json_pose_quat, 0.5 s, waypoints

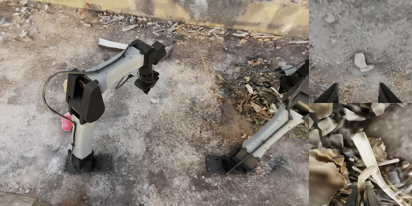R 329 -606 74, -2 -1 -100, 14 -99 1, 7. L 326 45 108, 1 -2 -100, 82 -57 2, 42. Camera -70 0 733, 46 2 -89, 1 -100 -2
{"right": {"position": [0.329, -0.606, 0.074], "rotation": [0.005, 0.997, 0.071, -0.013], "gripper": 0.007}, "left": {"position": [0.326, 0.045, 0.108], "rotation": [0.012, 0.886, 0.464, 0.001], "gripper": 0.042}}

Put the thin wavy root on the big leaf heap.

{"right": {"position": [0.330, -0.612, 0.058], "rotation": [0.002, 0.997, 0.074, -0.008], "gripper": 0.000}, "left": {"position": [0.323, 0.032, 0.103], "rotation": [-0.008, 0.874, 0.487, 0.001], "gripper": 0.041}}
